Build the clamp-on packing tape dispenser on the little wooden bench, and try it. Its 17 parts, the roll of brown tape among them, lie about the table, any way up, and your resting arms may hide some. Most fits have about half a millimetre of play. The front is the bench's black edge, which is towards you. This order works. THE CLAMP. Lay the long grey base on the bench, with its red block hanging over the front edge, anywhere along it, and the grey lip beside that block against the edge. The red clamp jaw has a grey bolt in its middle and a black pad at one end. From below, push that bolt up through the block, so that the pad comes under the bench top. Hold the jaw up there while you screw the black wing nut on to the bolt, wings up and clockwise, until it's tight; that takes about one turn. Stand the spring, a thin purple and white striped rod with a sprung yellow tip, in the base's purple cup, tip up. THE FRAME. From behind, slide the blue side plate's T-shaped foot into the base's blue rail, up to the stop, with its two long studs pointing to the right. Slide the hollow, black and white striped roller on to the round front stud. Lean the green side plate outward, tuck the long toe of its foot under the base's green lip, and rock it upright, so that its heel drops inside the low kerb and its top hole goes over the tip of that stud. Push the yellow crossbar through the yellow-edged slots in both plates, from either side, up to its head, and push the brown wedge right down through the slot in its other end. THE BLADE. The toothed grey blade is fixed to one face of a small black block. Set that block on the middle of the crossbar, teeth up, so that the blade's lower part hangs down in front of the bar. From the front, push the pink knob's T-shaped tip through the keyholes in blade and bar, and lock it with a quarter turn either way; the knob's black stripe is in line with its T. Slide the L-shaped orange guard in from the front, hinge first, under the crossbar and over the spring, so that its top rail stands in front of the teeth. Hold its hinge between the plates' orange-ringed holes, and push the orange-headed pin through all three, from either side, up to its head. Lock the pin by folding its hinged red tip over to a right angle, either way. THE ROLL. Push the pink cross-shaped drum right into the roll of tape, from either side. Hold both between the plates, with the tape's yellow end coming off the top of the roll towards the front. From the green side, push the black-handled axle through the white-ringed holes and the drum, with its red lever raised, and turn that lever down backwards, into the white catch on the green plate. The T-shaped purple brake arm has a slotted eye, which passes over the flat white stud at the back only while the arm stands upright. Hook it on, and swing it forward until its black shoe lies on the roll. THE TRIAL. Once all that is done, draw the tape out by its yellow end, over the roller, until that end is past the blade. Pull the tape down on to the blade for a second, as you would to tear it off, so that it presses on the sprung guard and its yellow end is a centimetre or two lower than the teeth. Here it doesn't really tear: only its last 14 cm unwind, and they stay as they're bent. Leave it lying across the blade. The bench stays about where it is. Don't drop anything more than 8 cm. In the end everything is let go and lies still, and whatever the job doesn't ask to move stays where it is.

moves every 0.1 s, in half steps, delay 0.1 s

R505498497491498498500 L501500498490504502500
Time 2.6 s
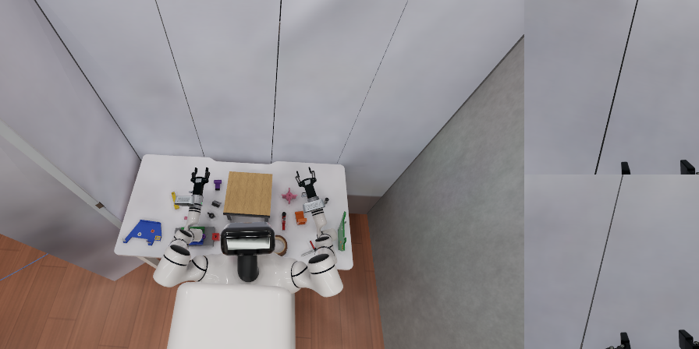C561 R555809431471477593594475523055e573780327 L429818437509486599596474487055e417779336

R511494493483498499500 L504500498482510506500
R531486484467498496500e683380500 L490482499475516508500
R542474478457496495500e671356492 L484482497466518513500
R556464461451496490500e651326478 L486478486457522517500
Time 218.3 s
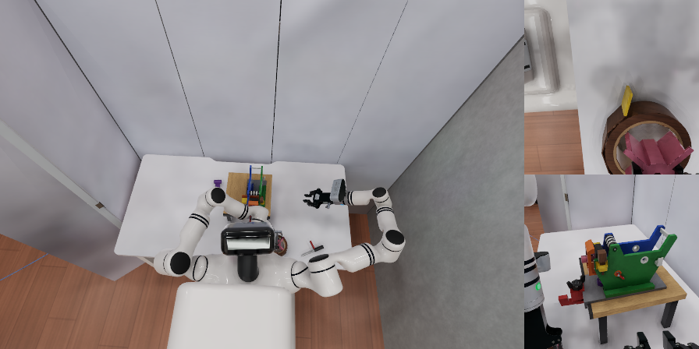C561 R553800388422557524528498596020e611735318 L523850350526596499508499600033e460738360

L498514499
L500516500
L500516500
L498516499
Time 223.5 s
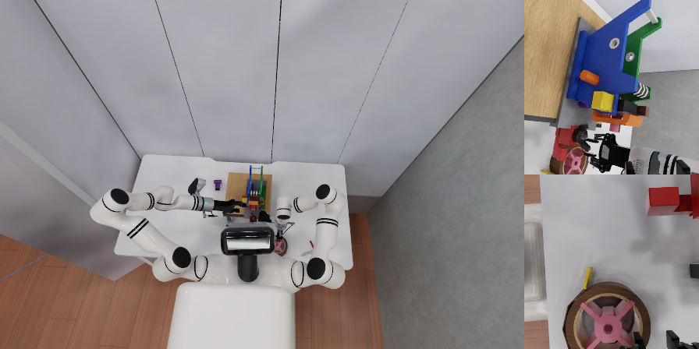C561 R525853362500600500508500600028e562730358 L483788371580558515556418514046e393697337

R492538494
R497526497
R498518499
R500508500
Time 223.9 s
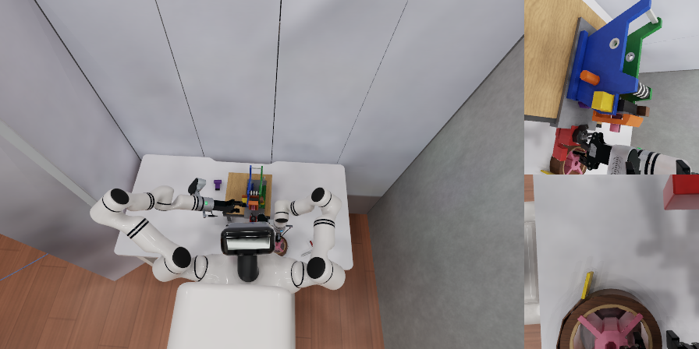C561 R525859361500600500508500600028e560736359 L483788371580558515556418514046e393697337

hold
hold
hold
L500484500
L500468500
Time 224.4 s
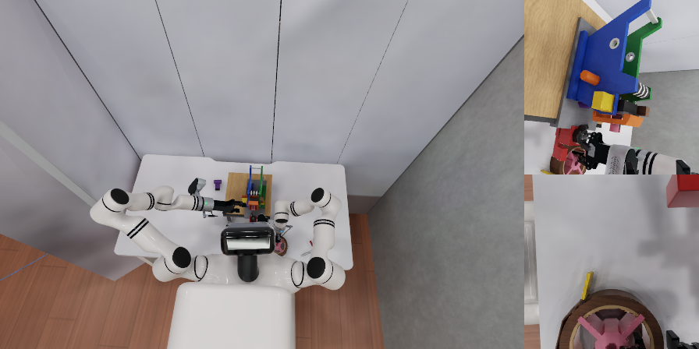C561 R525859361500600500508500600028e560736359 L482787372580558515556419515046e393696336

L504450498
L505444497
L505450497
L505462497
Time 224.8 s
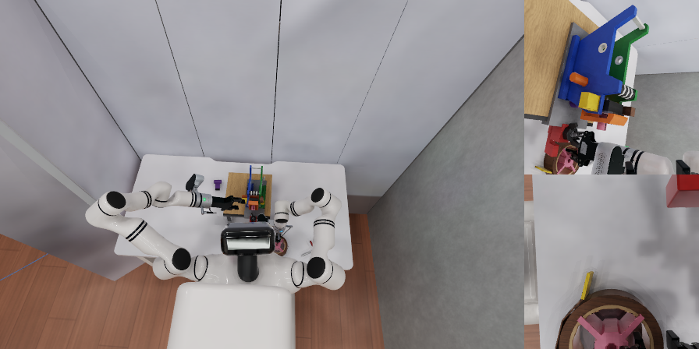C561 R525859361500600500508500600028e560736359 L482777372580558515556419515046e394690331

L503480497
L503492497
L503498497
L503498497
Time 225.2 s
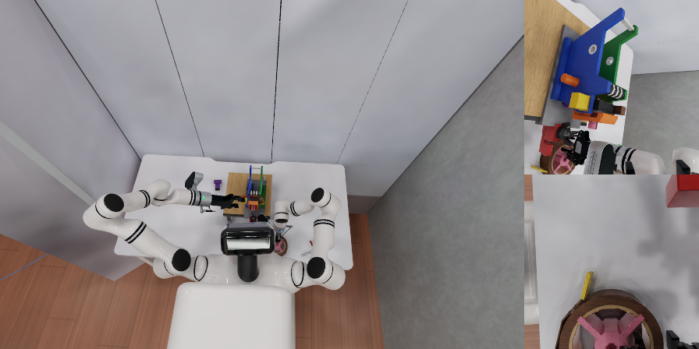C561 R525859361500600500508500600028e560736359 L482775371580558515556419514046e395689330

L503498497
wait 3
L506504490497502497500e500502506
L516512469491504492500e506508518
L528522445483508489500e511514533
L537526431479508485500e517522545
L536524429479506482500e520526551
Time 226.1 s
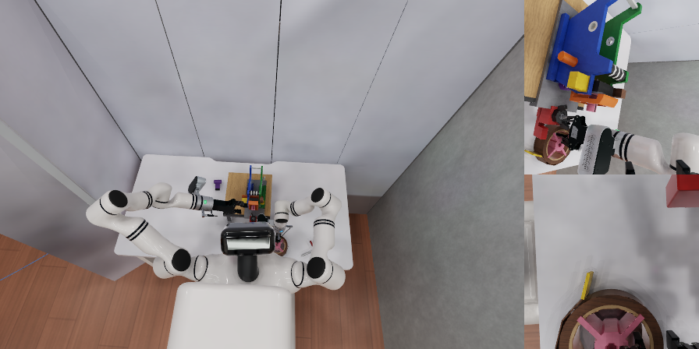C561 R525859361500600500508500600028e560736359 L487779362585553507551416518046e397691335

L534522437480502483500e523528551
L527520452483500486500e521528546
L518518466486498491500e519524537
L511514481491498495500e512516523
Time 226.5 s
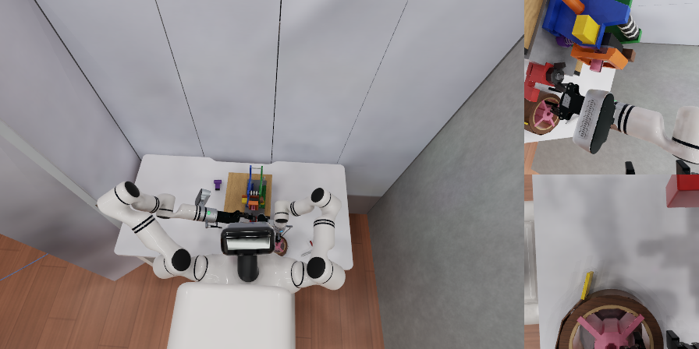C561 R525859361500600500508500600028e560736359 L492783353589545501543414527046e400696343

L508504491e507508511
L503502497
hold
hold
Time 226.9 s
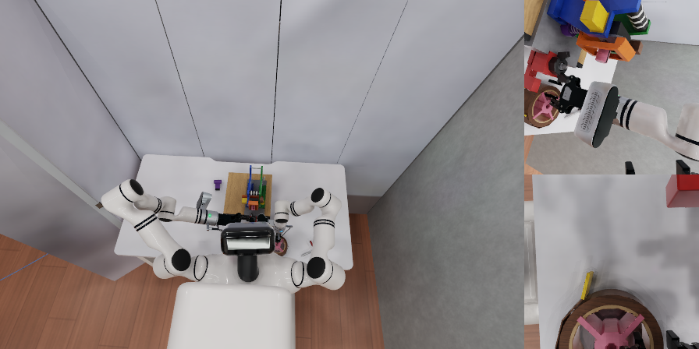C561 R525859361500600500508500600028e560736359 L492783352590544501542414528046e402697346

hold
R500500500500500500472 L496498502493506502507
R500500500500500500472 L492494504486514504507
R500500500500500500485 L470484511486524507505
R500500500500500500487 L448478512481530507500
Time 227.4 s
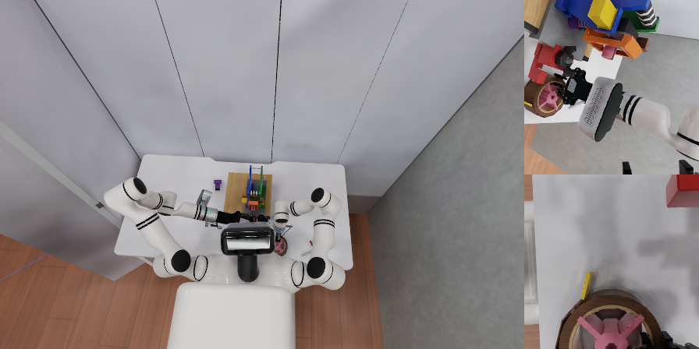C561 R525859361500600500508500600014e560736359 L489782352588546489546419535053e406696347

R500500500500500500487 L466492506488526505500
R500500500500500500487 L494508495492520504500
R500478500 L515516489493510502500
R500456500 L526518491
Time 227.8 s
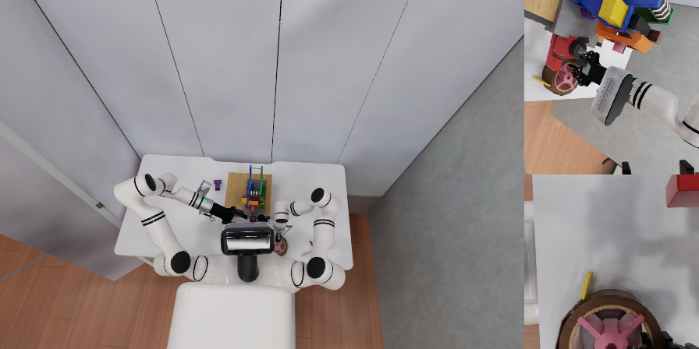C561 R525858361500600500508500600014e561734358 L486782353584546473553423535053e411696351

R499426502497504503490 L516512493
R499408504493508505490 L505504497
R491390508483522514490
R484380507472534524490
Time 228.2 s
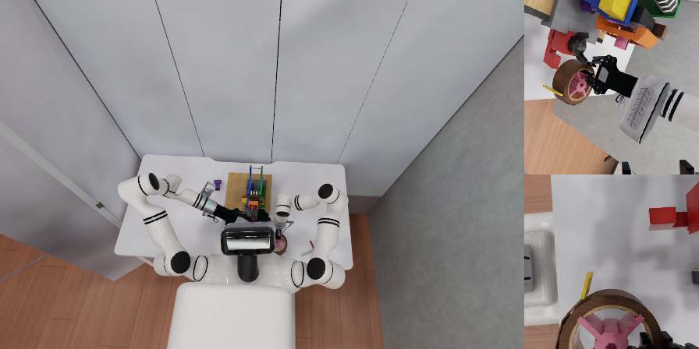C561 R522840360493599492512509599014e567725357 L488783352584546473553423535053e412697352

R478382513465546526490
R477388509461548528490
R470400508463544529490
R474412507464540524490
